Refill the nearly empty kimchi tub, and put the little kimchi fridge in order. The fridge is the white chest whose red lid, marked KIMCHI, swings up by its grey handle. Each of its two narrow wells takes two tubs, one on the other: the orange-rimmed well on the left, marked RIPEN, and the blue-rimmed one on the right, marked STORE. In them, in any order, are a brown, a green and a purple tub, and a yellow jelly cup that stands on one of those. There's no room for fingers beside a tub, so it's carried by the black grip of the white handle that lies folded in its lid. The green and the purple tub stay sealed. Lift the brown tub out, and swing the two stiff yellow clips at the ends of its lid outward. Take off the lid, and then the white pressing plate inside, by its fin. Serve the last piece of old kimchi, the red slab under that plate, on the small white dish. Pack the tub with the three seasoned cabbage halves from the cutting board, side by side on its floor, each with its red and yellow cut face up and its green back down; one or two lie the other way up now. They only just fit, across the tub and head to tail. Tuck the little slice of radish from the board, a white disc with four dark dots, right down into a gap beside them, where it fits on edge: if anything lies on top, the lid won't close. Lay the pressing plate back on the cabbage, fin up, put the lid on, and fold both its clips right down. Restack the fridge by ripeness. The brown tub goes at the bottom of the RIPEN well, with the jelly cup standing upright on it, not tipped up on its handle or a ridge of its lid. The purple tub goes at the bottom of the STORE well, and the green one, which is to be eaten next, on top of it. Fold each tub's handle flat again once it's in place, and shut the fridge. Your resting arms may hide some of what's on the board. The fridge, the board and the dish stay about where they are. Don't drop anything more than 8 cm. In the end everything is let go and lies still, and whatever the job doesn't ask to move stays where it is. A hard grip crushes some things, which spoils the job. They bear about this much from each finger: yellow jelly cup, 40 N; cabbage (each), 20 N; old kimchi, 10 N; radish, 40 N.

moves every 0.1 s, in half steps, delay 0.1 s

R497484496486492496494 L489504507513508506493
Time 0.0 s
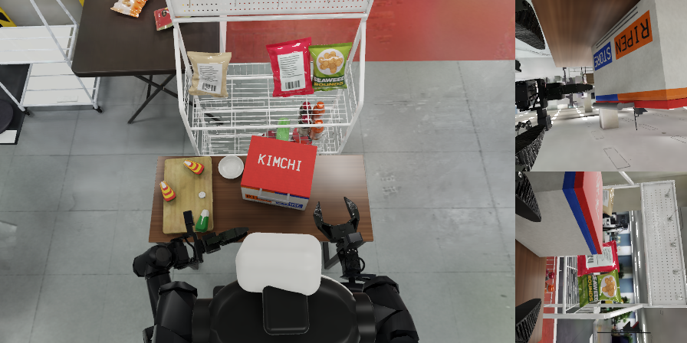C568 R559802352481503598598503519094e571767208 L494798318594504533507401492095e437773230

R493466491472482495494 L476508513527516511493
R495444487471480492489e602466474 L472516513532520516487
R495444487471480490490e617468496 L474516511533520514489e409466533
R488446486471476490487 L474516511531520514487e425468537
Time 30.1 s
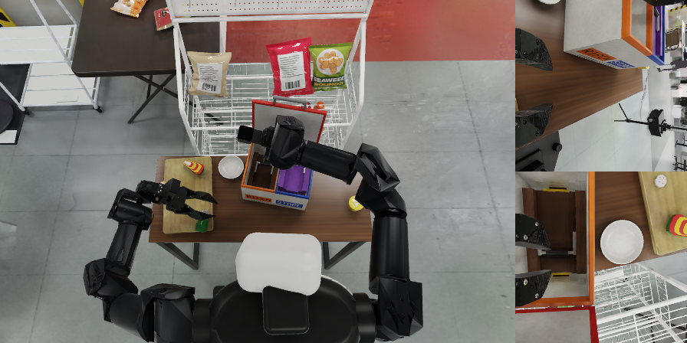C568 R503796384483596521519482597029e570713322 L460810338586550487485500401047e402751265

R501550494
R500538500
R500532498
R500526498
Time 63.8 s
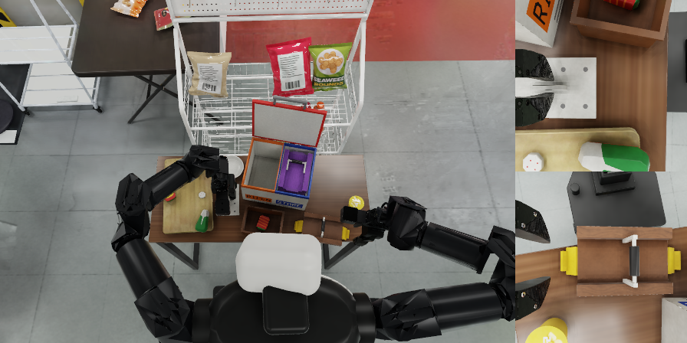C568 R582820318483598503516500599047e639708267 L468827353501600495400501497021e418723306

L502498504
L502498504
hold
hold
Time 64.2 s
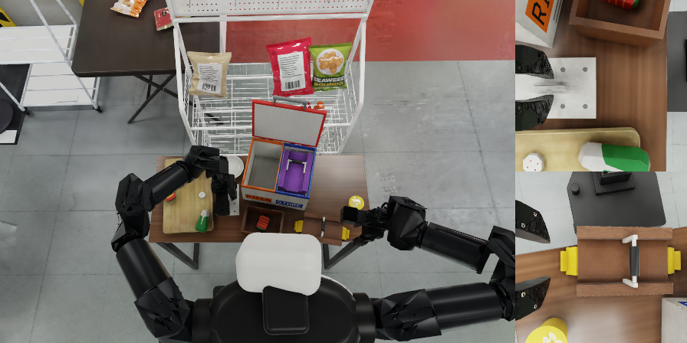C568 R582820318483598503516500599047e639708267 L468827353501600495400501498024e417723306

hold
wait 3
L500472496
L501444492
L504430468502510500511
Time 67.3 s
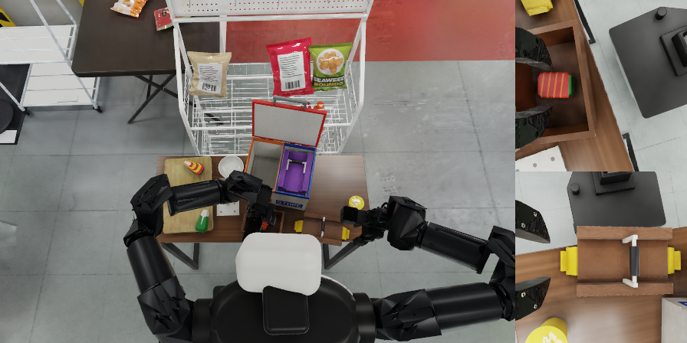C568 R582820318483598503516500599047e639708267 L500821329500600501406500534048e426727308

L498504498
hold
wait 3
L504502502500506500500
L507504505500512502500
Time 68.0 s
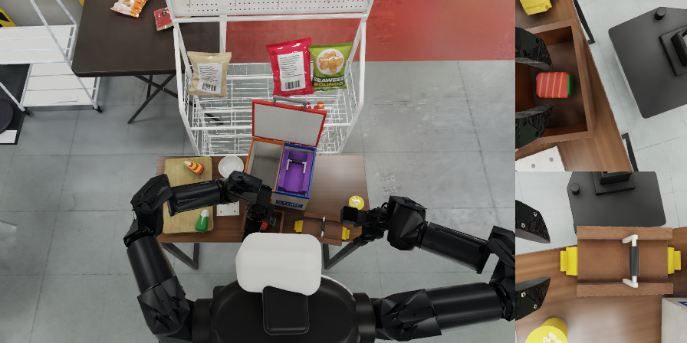C568 R582820318483598503516500599047e639708267 L500821329500600500406500535048e426727309

L507510505500510502500
L505514505
L500516502
L500510500
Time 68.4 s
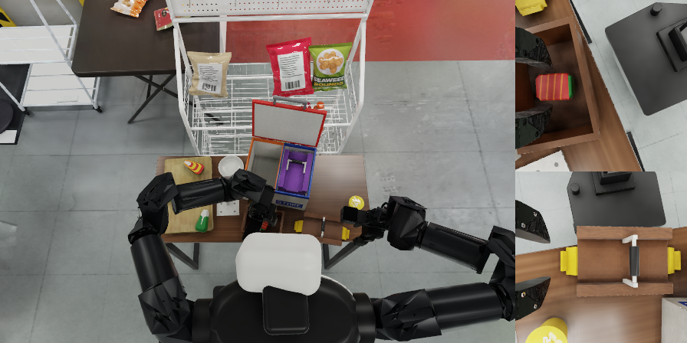C568 R582820318483598503516500599047e639708267 L501823330500600500408500540048e429727310

L500510498
L502512500
L500514498
L500510500
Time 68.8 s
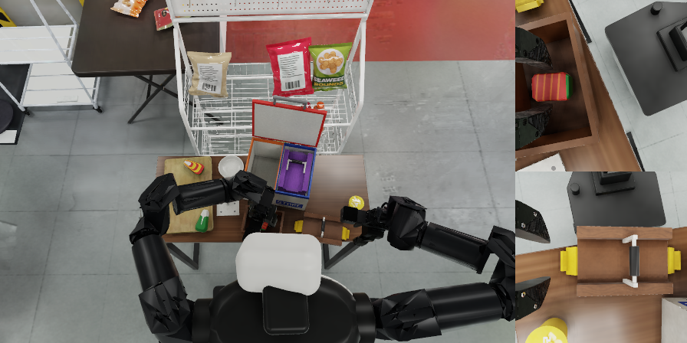C568 R582820318483598503516500599047e639708267 L501826330500600500408500540048e430728310

L500506500500502500495
L500502500500502500495
L500500500500500500495
L502500500500500500495
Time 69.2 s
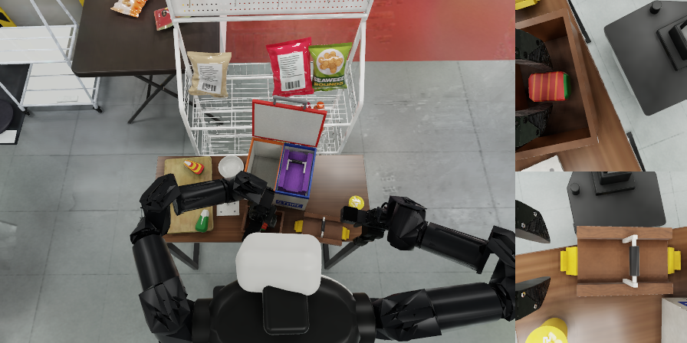C568 R582820318483598503516500599047e639708267 L501827330500600500409500540045e430729309

L502500500500500500495
L500500500500500500495
L500500500500500500495
L500500500500500500495
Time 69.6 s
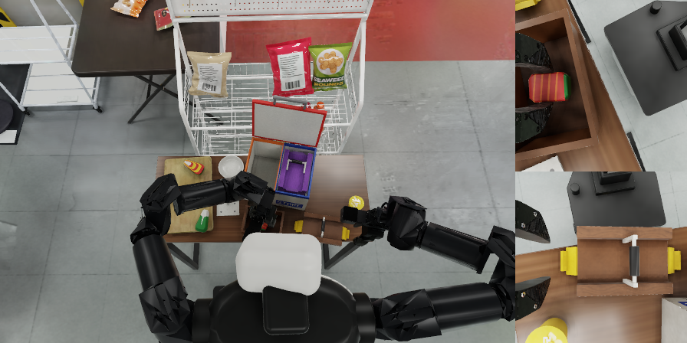C568 R582820318483598503516500599047e639708267 L502827330500600500409500540040e430729310

hold
hold
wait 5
L500480500
L500460500
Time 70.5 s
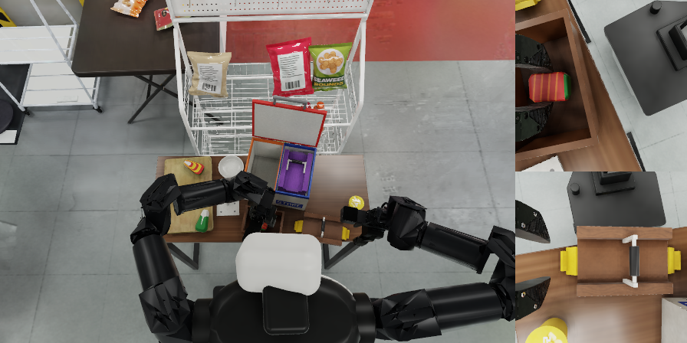C568 R582820318483598503516500599047e639708267 L501826329499600499409500541039e429727310

L502420504
L501392506
L490382519506498497500
L473384525508496497500
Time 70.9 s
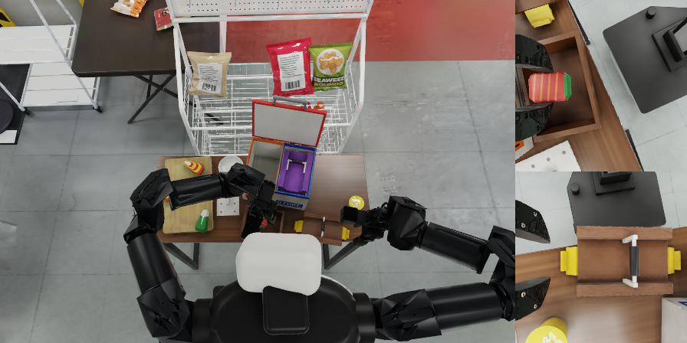C568 R582820318483598503516500599047e639708267 L501810329499600499409500540039e426721310

L462388534508494499500
L461392540508494499500
L460422548506496499500e471468488
L461448554506498497500e479482491
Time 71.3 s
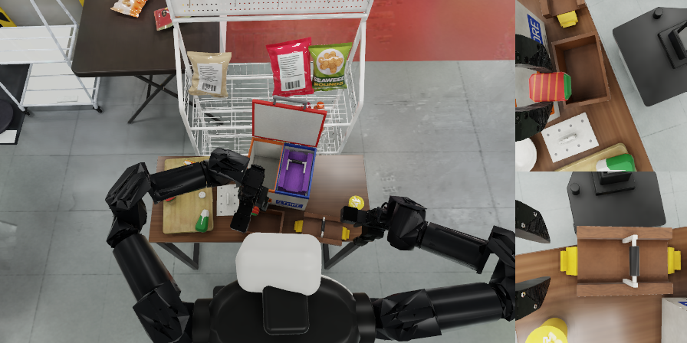C568 R582820318483598503516500599047e639708267 L493789336500600504407498537039e418711309

L463462554504496498500
L476474535
L475488541504496498500
L467496554504498498500
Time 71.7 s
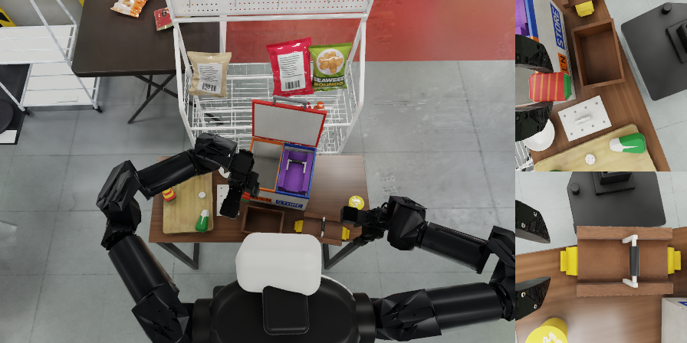C568 R582820318483598503516500599047e639708267 L487782345501600507407498536039e415708308

L460494566506496499500
L476494546
L476496546504498500500
L471498557504498500500
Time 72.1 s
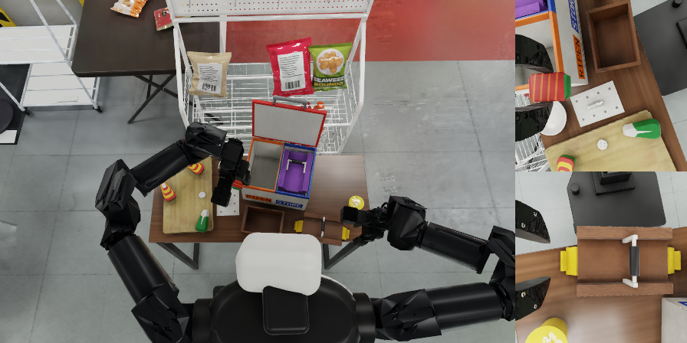C568 R582820318483598503516500599047e639708267 L480782355501600509406498534038e415707308

L464496564504496498500
L476496546
L478506546504498500500
L475518553504498498500
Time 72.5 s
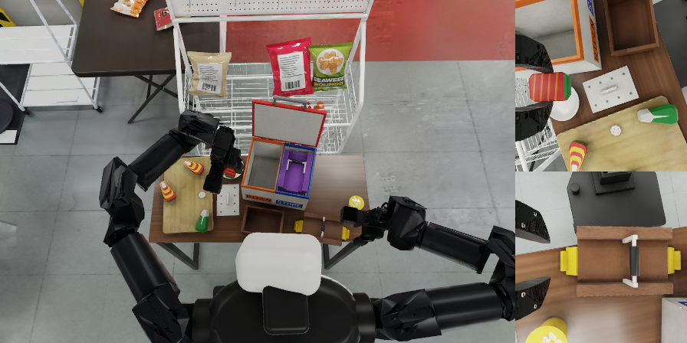C568 R582820318483598503516500599047e639708267 L474782366501599512405498532038e418706310

L471522557504496498500
L481538544504496500500
L492554533504496500500
L495566528504498498500
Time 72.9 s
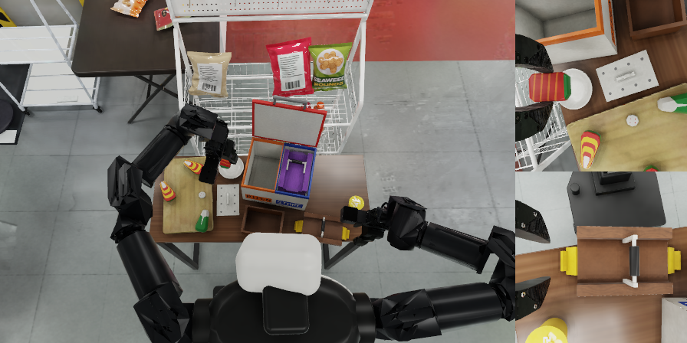C568 R582820318483598503516500599047e639708267 L469789377501599515404497529038e423708312

L498544520
L500546514502498500500
L504556519504496498500
L500562514
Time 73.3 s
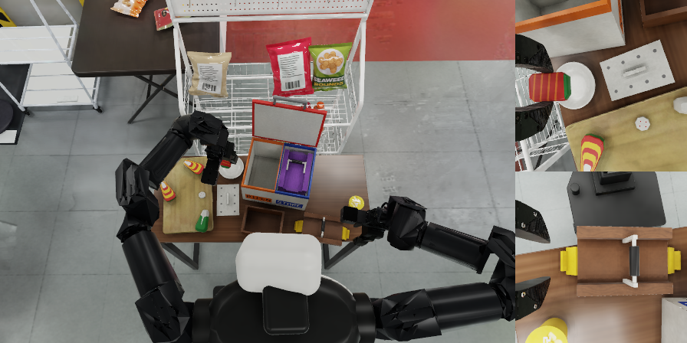C568 R582820318483598503516500599047e639708267 L469800381502598518404497528038e426713312

L499552510
L503540510502498500500
L501534508e512522499
L501528506
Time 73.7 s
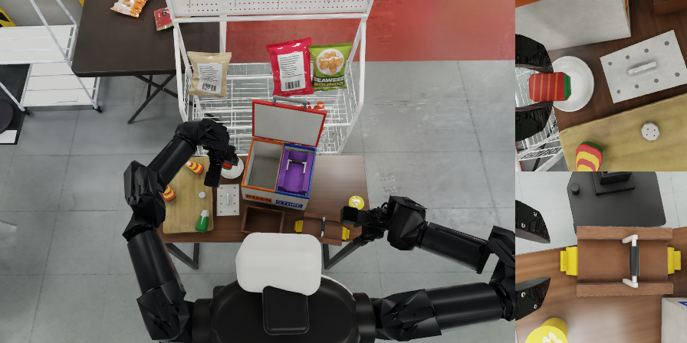C568 R582820318483598503516500599047e639708267 L468809384502598520404497526038e429717313

L503522504
L503516504
L500516504502498500500
L502514504
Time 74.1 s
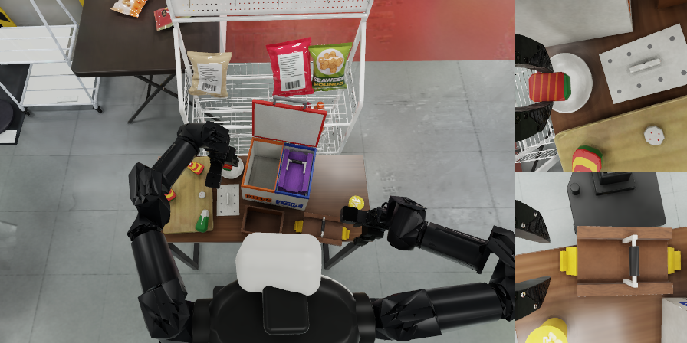C568 R582820318483598503516500599047e639708267 L468814385502598520403497526038e431719313

L502514502
L502514504
L502510502
hold
